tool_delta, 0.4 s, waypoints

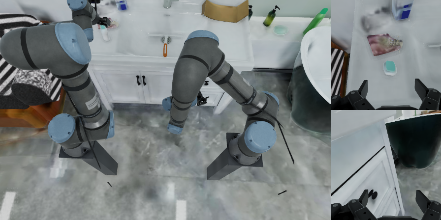R 249 1274 687, 75 43 51, 44 25 -86, 88. L -353 992 932, 3 90 43, 100 0 -8, 87. Camera 1120, 1 92 40, 100 -1 0

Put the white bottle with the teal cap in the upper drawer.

R430498549499501502500 L501501508500500500500
